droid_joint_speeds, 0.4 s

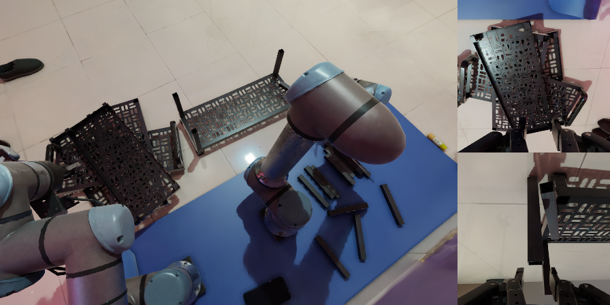R joints 6 -78 124 -141 -31 -80, 414 -659 190, 86 5 -50, -3 100 6, 36. L joints 71 -126 112 -102 -80 -15, 377 290 421, 45 2 -89, 1 100 3, 36. Camera -2 24 1003, 34 -20 -92, -51 -86 0

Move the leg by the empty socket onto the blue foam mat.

[-0.08, -0.13, -0.03, 0.30, 0.00, -0.16, 0.58, 0.00, 0.00, 0.00, 0.00, 0.00, 0.00, 0.58]
